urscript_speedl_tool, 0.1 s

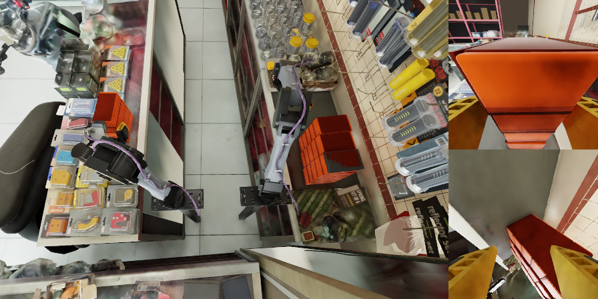R 350 912 528, 60 75 -27, 79 -61 7, 76. L -434 868 429, 3 11 99, 100 -1 -3, 92. Camera 994, 2 94 35, 100 -3 0

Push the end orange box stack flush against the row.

speedl(in_tool([-0.001, -0.002, -0.002, 0.02, 0.00, 0.00]), a=5) # right
rq_move(48) # right
speedl(in_tool([0.022, 0.004, -0.089, -0.01, -0.01, 0.03]), a=5) # left
rq_move(0) # left
